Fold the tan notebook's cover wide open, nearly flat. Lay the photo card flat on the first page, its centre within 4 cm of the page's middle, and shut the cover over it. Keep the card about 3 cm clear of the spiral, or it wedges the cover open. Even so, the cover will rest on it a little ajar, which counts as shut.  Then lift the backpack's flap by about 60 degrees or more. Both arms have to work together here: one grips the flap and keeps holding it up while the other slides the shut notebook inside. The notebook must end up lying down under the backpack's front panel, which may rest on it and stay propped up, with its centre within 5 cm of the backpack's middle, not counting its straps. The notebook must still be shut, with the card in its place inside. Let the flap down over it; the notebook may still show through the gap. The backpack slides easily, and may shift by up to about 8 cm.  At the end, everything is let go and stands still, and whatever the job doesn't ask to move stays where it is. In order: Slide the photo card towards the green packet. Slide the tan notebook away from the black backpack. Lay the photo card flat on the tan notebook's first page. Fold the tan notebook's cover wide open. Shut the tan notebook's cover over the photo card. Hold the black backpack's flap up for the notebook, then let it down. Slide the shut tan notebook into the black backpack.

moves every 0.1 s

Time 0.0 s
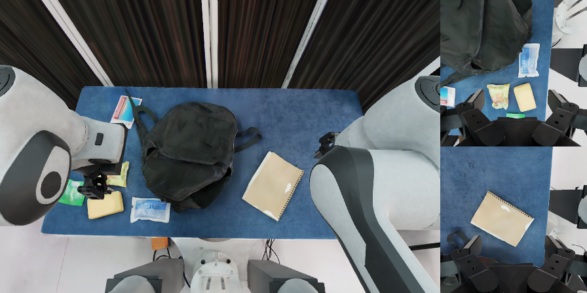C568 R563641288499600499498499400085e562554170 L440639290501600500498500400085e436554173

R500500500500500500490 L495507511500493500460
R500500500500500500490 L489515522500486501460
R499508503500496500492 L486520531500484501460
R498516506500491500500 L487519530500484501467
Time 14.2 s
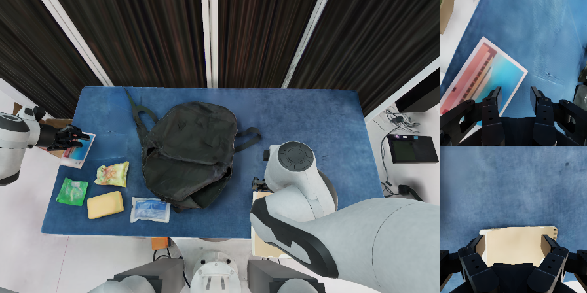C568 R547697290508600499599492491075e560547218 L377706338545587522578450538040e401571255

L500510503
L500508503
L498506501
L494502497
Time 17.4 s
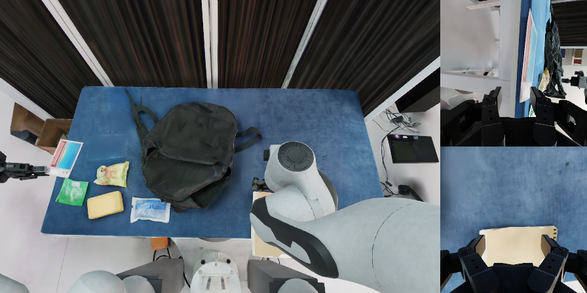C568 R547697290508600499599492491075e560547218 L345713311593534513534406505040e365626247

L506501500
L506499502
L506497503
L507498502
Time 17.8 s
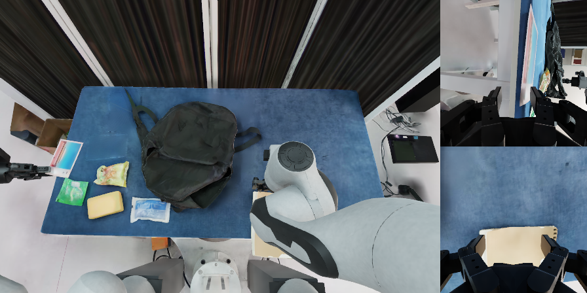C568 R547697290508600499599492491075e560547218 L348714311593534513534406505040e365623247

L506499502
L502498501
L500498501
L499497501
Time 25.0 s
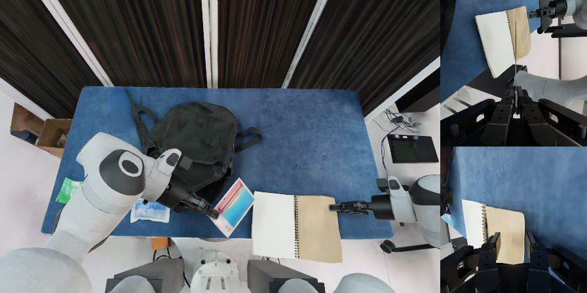C568 R599706276424565505565576496035e622572201 L501662268575558467553418478003e454549196

L532512493501492502497
L532514491501491502497
L532515493501491502497
L532516492501491502497
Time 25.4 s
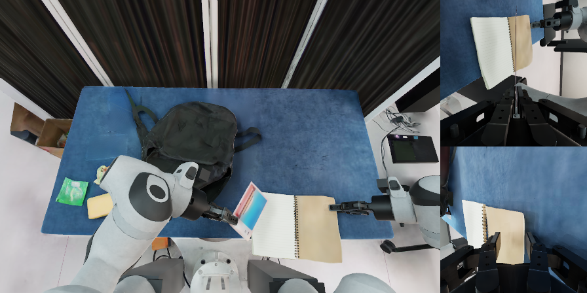C568 R599706276424564506564577496035e622572200 L514668264577560477558420484003e456550191

L532516493501491501497
L533516493501491501497
L529520493500491501497
L525523494500492501497
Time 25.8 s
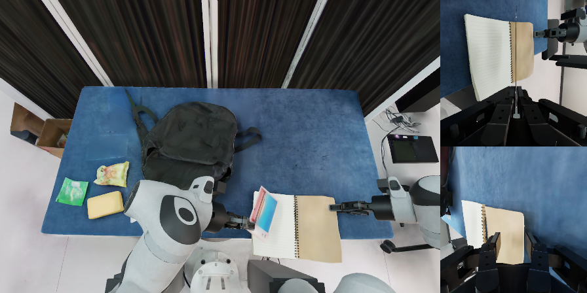C568 R599706276424565506564576496035e622572200 L525675261578561487561421492003e456550192

L518525495500493500497
L513523497500495500497
L509519498501496500497
L506510500
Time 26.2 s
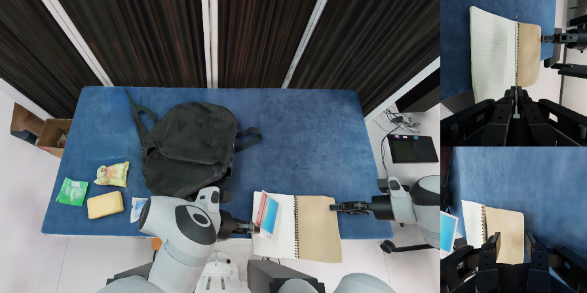C568 R599706276424565506564576496035e622572200 L529683259578562492561421496003e456548204

L506508499500498500497
L506508499500498500497
L506510499
L505508500500498499497
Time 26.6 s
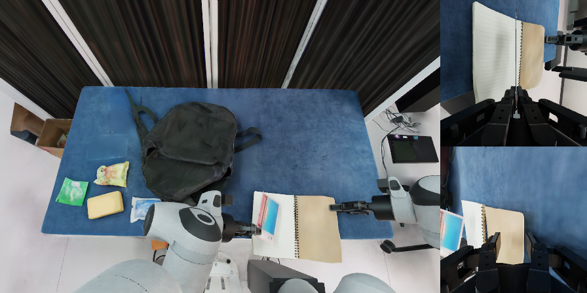C568 R599706276424565506564576496035e622572201 L531687258579562495562421498003e455548212

L504506500
L505506499501499500497
L505507499501499500497
L505506500
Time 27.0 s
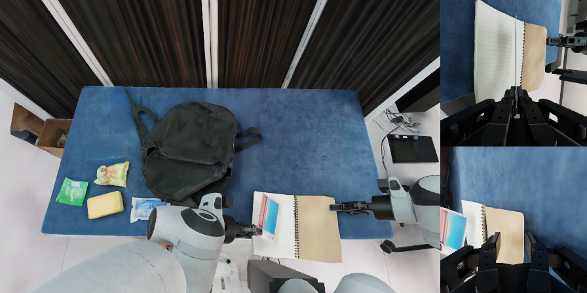C568 R599706276424565506564576496035e622572201 L532690258579562497562421499003e454548219

L503503500
L502500501
L502499501
hold
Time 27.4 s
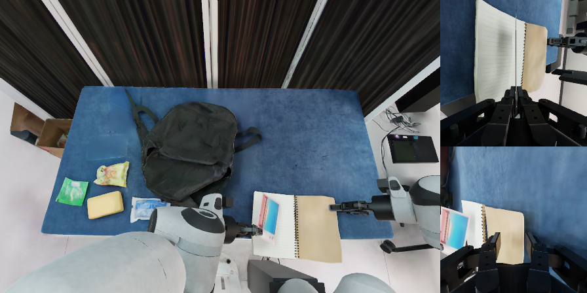C568 R599706276424565506564576496035e622572201 L533691258579561497561421499003e453549223

hold
hold
L502503498500501502537
L501507497500502505537
L502512495501504508534
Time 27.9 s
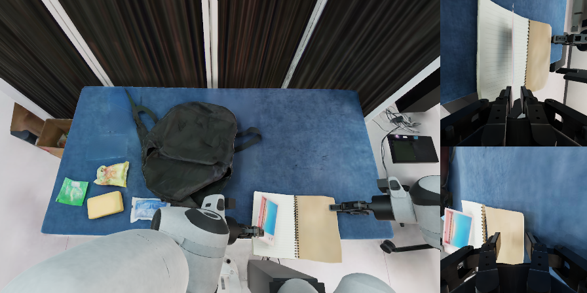C568 R599706276424565506564576496035e622572201 L533692257576565496565424497019e453549226

L503515495502506510525
L503517494502506511517
L503516496501506511509
L499514498502506514500
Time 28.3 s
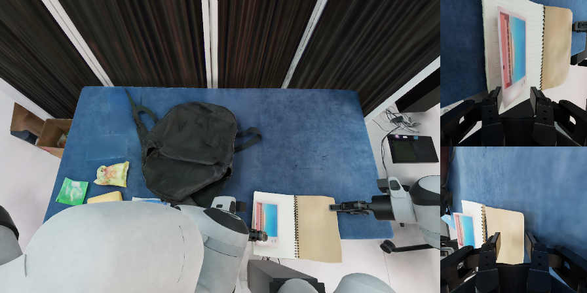C568 R599706276424565506564576496035e622572201 L533699255564577492576436489040e453553237

L497513500502506516500
L497510500503506517500
L498508499503505517500
L494504500502503512500
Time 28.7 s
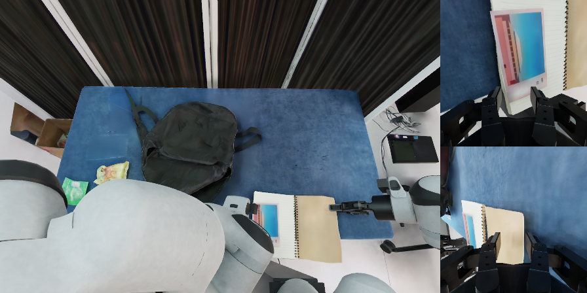C568 R599706276424565506564576496035e622572201 L531703254543590491588456480040e455558247

L493500501501502507500e481520539
L487493503499501500500e468511526
L485486502499500497500
L486469500498500490500
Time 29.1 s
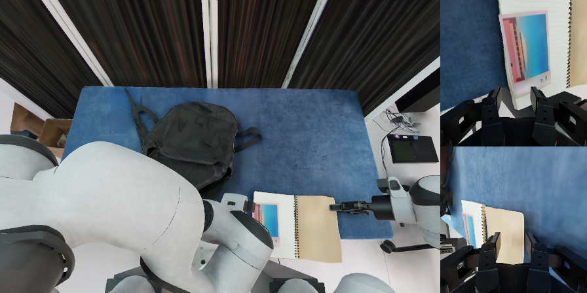C568 R599706276424565506564576496035e622572201 L527699255543590490587456480040e443563258

L483458498497501487500e411519519
L489469500498500490500e430522520
L493487505499500496500
L501504496
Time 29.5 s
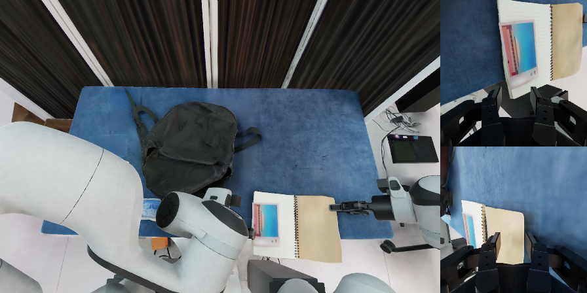C568 R599706276424565506564576496035e622572201 L523690255552584488582446481040e421569263

L505501493e516491494
L501499502e507490491
L499500503
hold
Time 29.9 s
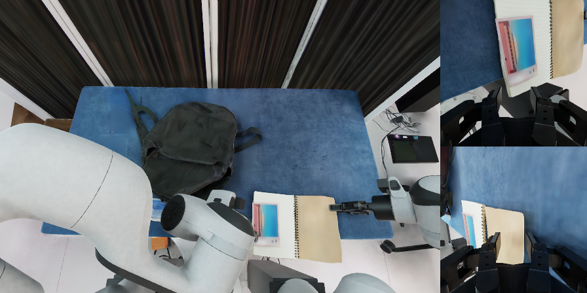C568 R599706276424565506564576496035e622572201 L524690255551585488583447480040e425567262

hold
hold
hold
hold
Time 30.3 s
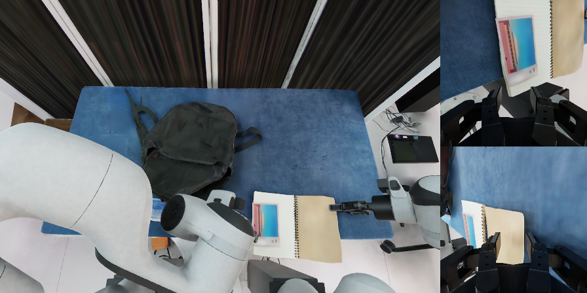C568 R599706276424565506564576496035e622572201 L523690255551585488583447481040e425567262

hold
hold
hold
R497497498499501499500 L498496514500494493510
R494494497499502497500 L496491527499489487510
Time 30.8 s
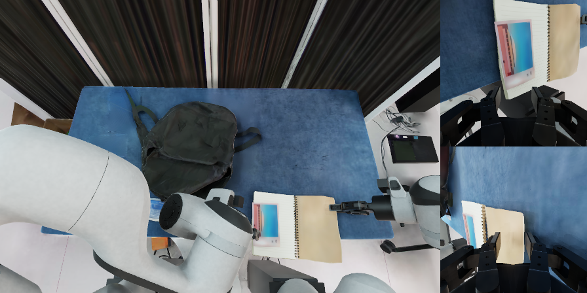C568 R599705276424565506565576495035e620570201 L524689258557582490580442485047e424565259

R490481497499501490500 L492489533499487484507e482474457
R488469498499500484500 L492490527498489485500
R490474498498500487500 L498493516500494491500
R487477498498501488500 L497494517500493492500
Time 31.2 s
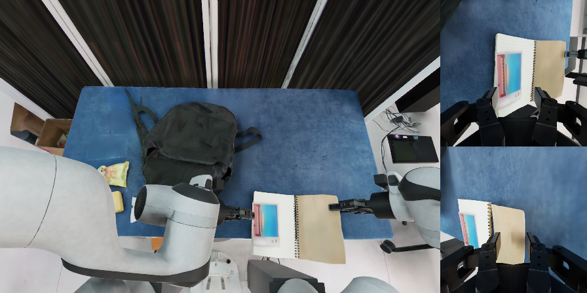C568 R595696276437578504578563493035e601556203 L522685269571570498570429497051e417559248

R485474502501501488500e455480478 L497493519499491490500
R486477496499501488500e461484472 L497492520500492490500
R479478496497500484500e466491461 L493494521499492490500
R478476499498500480500e470497451 L497492519498491488500e479509502
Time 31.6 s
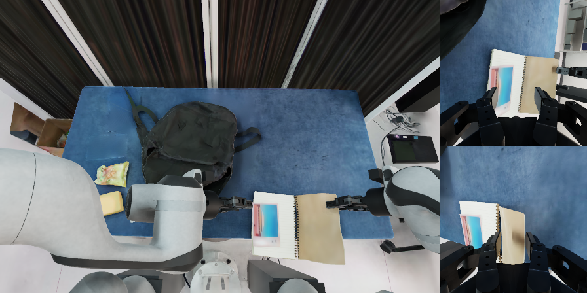C568 R590689277450586504586550493035e589552195 L521682277580559507559419507051e412559246

R474477500499500477500e470500448 L491488525499491486500
R472480498499501476500e469501455 L484489522499493488500
R472484498498501477500 L482488514498498490500
R476487499498501479500 L481488513498500492500
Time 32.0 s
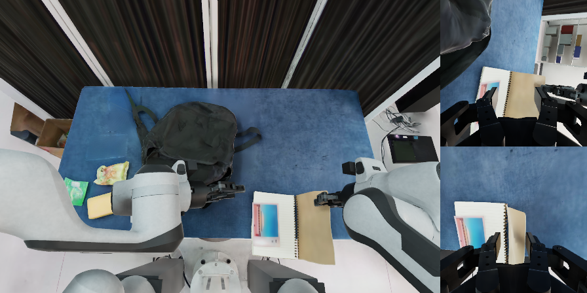C568 R579681277478598502597522492035e579552181 L515677287588546513544411513051e398566245

R482490501498501480500 L477487509498503493500
R483492499498501480500 L475486507498504493500
R479496499498501481500 L474486505498504494500
R476499501499501482500 L474486505498504494500
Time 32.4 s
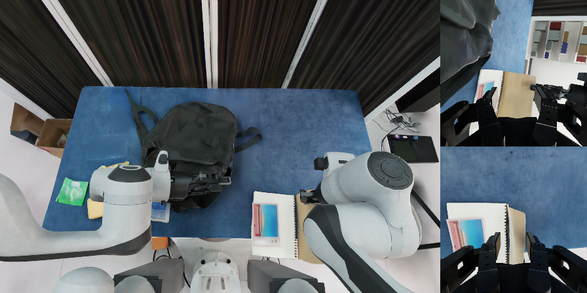C568 R570678278504600500600496491035e571551180 L505672291592537509536408513051e384572236

R472504503499500484500 L476488504498505495500
R471507504498500485500 L476489504498505495500
R472508507499501485500 L476491503499504495500
R473509508499501485500 L476493501499504494500
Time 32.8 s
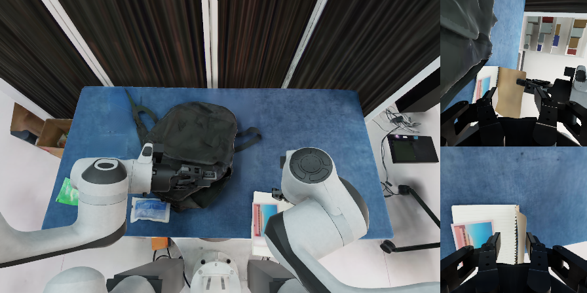C568 R558681280525597498597475492035e565548191 L496668293595530503530405513051e386567226

R475513509499501486500 L477495498498503496500
R477517511499501487500 L477496497497503497500e507491487
R479520513499501488500 L477498495497502499500e510489487
R480520512499500489500 L477499495497502499500
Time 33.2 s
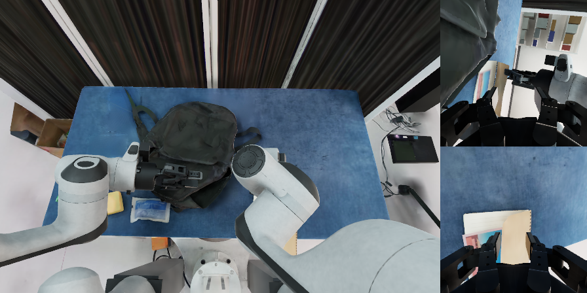C568 R547688284540591496591459493035e557546211 L487667292596527499527405516051e388564221

R482522511500500493500 L477501493497502500500
R484524511501500496500 L478502491497502499500
R487523509 L478503491498502500500
R488520508500501500500 L479503491498502500500
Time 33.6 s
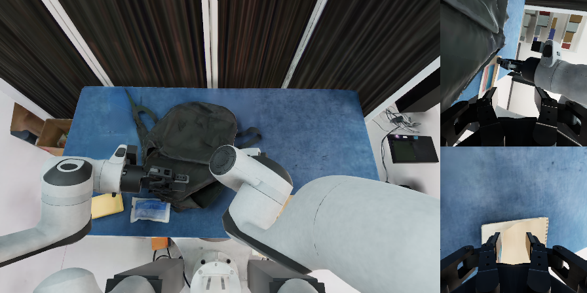C568 R541697288544590495589455493035e553549227 L478668289596526496526405519051e389562217

R485510506501501503500 L480503491497502500500
R483503504501500504500 L480503490497502499500e508494498
R491486499501500511500 L481503491498502499500e507495499
R500473496501500517500 L481503491498502500500
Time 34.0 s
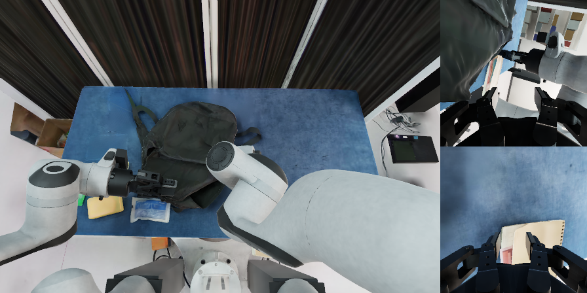C568 R534696290534594496594466492035e553549226 L470669286597525493526406521051e392560216

R517476489502499521500 L482503492498502500500
R525490481501499519500 L482503491497502500500
R526505476500499519500 L483503492497502500500
R527502480500498520500 L484503493
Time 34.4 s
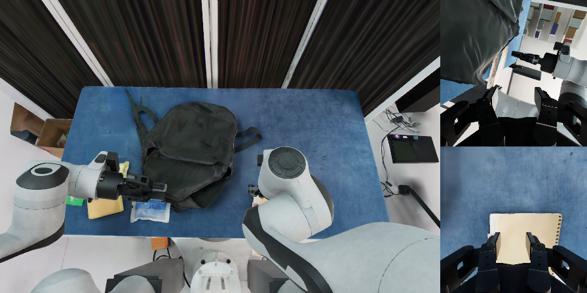C568 R544692284507600499600493493035e561546208 L463670284596525491527407524051e392560216

R527500479501498520500 L485504493498501499500
R526500478501498520500 L485504492
R527501481498498520500 L489506494498502498500e493505505
R517500488501499511500 L496504498e495504506
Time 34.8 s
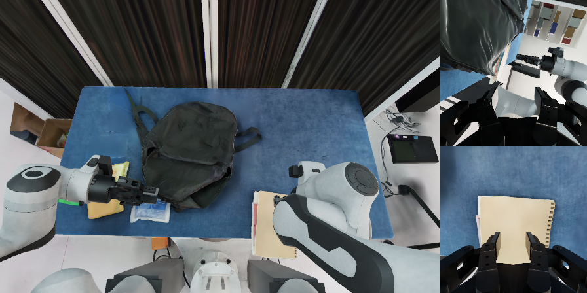C568 R554692276480598498598520495035e567546199 L457672281597523489525407526051e390561216

R517499487502500511500e431503492 L498507499498501498500
R518501481503499514500e428504498 L496509498498500498500
R530503472502499522500e454502507 L493511497498500497500
R540503471503499527500e483500521 L495511498498501497500
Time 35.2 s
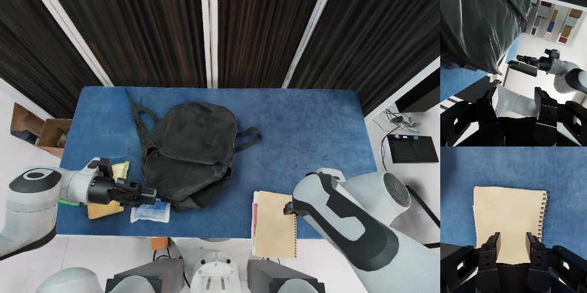C568 R561692270464593498593536497035e556547199 L456675281597520488522407528051e386565218

R537502472503498527500e510497532 L497510499497501498500
R529504476502499524500 L498511499498501498500
R521507477500499520500 L498511499498501498500
R512512476500502518500 L499510500498501497500
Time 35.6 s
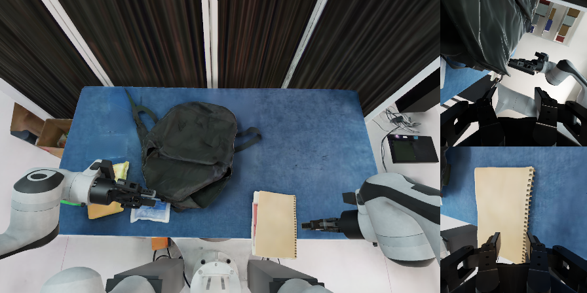C568 R571694260436576501576564499035e567547212 L454679281598516487519407531051e380570220

R511514474501506518500 L499510500498501498500
R508517472502507518500 L499509500499500498500
R504518472501506518500 L499508499499500499500
R503511483500503511500 L500505499
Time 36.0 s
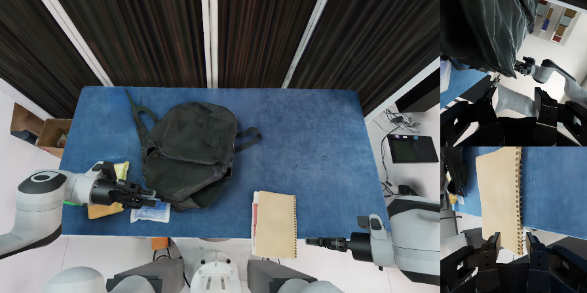C568 R574701250420559510558581494035e586552224 L454682281598514487517407532051e377574222

R502509487501502510500 L500504499499501499500
R500507488501503510500 L500503500
R499511483501505513500 L500504499
R502509487500503507500 L500503499
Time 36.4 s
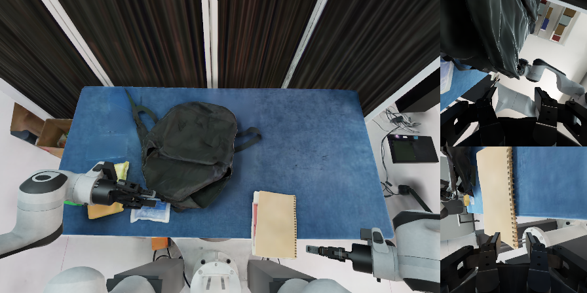C568 R574705244413547516546588492035e599559230 L454683281598513487516407533051e376576222

R497504497500500505500 L501502499
R493503501500499503500 L501502499
R491506499500500505500 L501502499
R495507498501501504500
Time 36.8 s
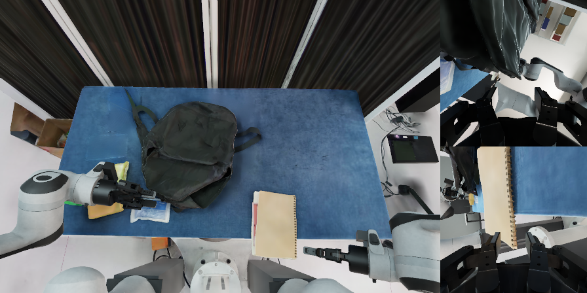C568 R572707244411542515542591493035e604563233 L454683281598513486516407533051e375576222

R496505500501500504500
R494504500500500504500
R493505499500500504500 L500501500
R496504499
